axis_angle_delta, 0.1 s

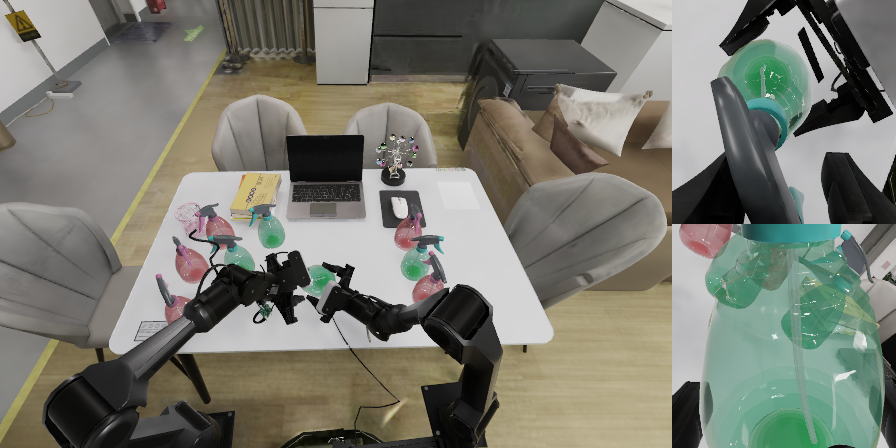R 327 23 116, 67 70 -23, 68 -47 57, 81. L 268 79 190, 41 -37 -83, -90 -31 -31, 37. Camera -115 0 864, 66 -3 -75, -5 -100 0

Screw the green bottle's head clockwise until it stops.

right position: -0.2 -0.3 -0.9; rotation: -0.86 0.50 0.06 1.8; gripper: 6.5
left position: -0.1 0.3 2.4; rotation: -0.68 0.01 0.73 6.0; gripper: 3.8
